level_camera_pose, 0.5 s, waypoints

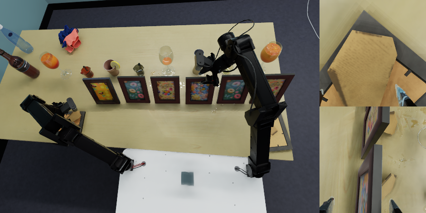R 90 745 393, -66 75 -11, 5 18 98, 52. L -634 905 278, 10 99 4, 57 -2 -82, 77. Camera 943, -12 93 33, 99 13 0
R523686348434575489505518598052 L342726320510599504557498418077

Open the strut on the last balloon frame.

R522680350430571494504512599052 L341728320510599505557498418077
